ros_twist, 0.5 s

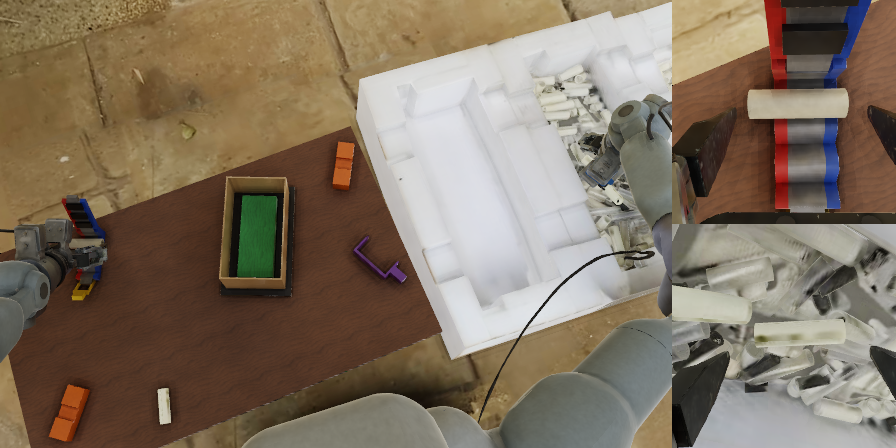R 453 -712 155, 13 -23 -96, 87 50 0, 90. L 578 372 203, 47 -14 -87, -29 -96 0, 84. Camera 98 -5 1447, 29 -9 -95, -29 -96 0

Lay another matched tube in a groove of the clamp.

right_twist: {linear: {x: 0.000, y: 0.000, z: 0.000}, angular: {x: 0.00, y: 0.00, z: 0.00}}
right_gripper: {position: 0.090}
left_twist: {linear: {x: -0.061, y: 0.064, z: 0.042}, angular: {x: 0.00, y: 0.01, z: 0.56}}
left_gripper: {position: 0.084}
